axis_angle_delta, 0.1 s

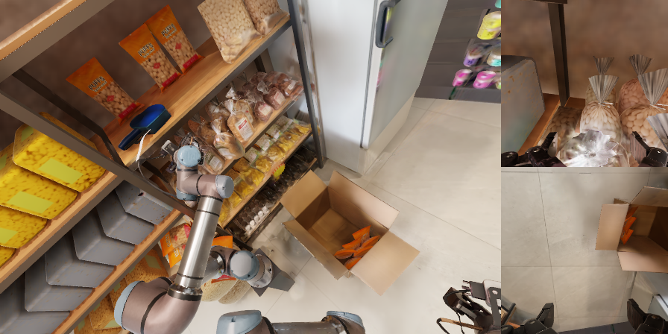R 369 -317 1105, 48 -1 -88, -1 100 -2, 88. L 132 743 1173, -15 83 -53, 98 18 0, 88. Camera 165 -101 1802, 18 60 -78, 67 -65 -35

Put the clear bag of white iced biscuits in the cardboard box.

left position: 0.0 0.1 -0.2; rotation: -0.77 0.62 0.15 0.1
